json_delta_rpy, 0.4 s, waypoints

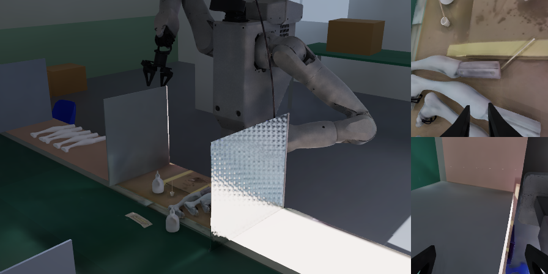R 277 -316 383, 31 0 -95, -95 1 -31, 89. L 345 135 78, 41 -51 -75, -90 -13 -41, 19. Camera 1650 1199 868, -71 -62 -34, -66 75 0

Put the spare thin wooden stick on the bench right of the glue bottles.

{"left": {"position": {"x": -10.9, "y": -42.3, "z": -1.5}, "rotation": {"roll": 14.1, "pitch": 2.1, "yaw": -21.8}, "grip": 0.22}}
